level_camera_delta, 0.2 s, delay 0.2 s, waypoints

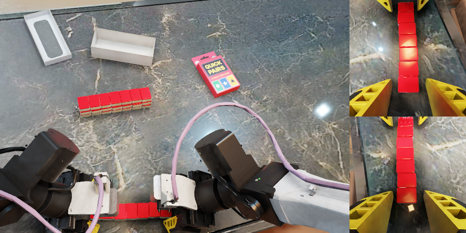R 100 677 163, -60 80 -3, -5 0 100, 48. L -42 676 152, 61 80 3, 4 0 -100, 51. Camera 693, 14 87 47, 99 -16 0

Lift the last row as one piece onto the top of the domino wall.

R499501498498500501500 L500501499499500500501
